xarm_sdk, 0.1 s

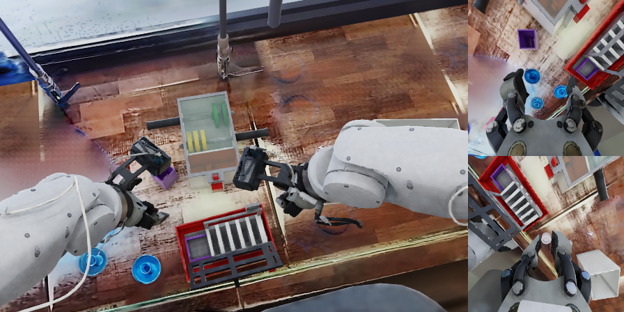R 388 -99 166, 17 29 -94, 86 -52 0, 19. L 439 157 122, 27 -29 -92, -77 -64 -2, 77. Camera 188 38 898, 37 -8 -92, -21 -98 0
right.set_servo_cartesian([388.0, -98.6, 165.7, 180.0, -19.7, 58.9])
right.set_gripper_position(135)
left.set_servo_cartesian([439.0, 156.7, 121.8, -178.7, -23.1, -51.0])
left.set_gripper_position(542)

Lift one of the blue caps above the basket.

right.set_servo_cartesian([401.1, -78.3, 174.3, 179.8, -20.3, 59.9])
right.set_gripper_position(0)
left.set_servo_cartesian([431.0, 179.1, 115.2, -178.7, -21.8, -53.0])
left.set_gripper_position(547)
